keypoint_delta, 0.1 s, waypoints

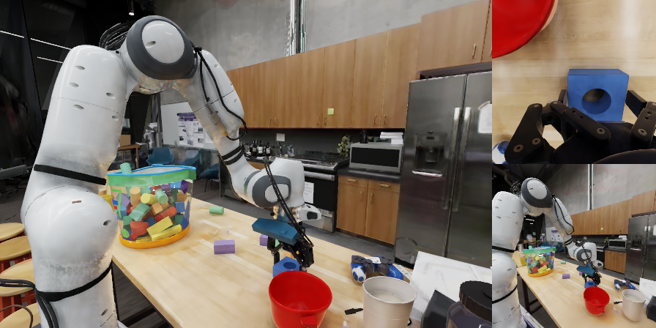R 116 439 658, 0 100 0, -71 0 70, 88. Camera 459, -1 16 99, 100 3 0

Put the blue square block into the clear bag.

R502500499473500529528501471
